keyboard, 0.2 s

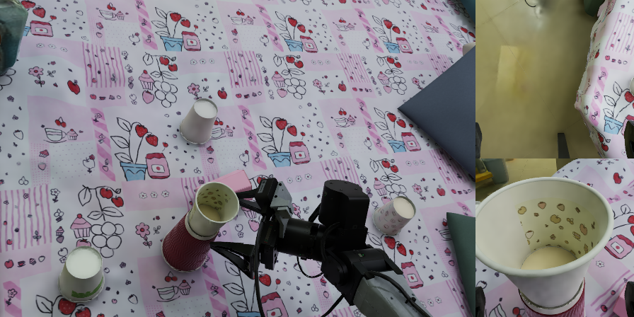R 224 690 356, -87 40 29, 33 4 94, 97. L -169 525 122, -25 89 39, 83 0 56, 98. Camera 846, 27 79 55, 94 -33 0

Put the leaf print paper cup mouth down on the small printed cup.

R> d13 r4 s4
